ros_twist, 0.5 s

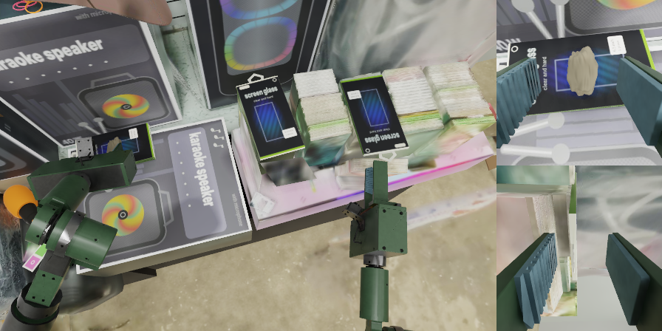R 663 -393 127, 92 -38 2, -2 1 100, 35. L 859 100 69, 66 -6 -75, -9 -100 0, 54. Base. Camera 526 -115 713, 33 -9 -94, -26 -97 0

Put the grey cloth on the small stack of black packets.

finished: true
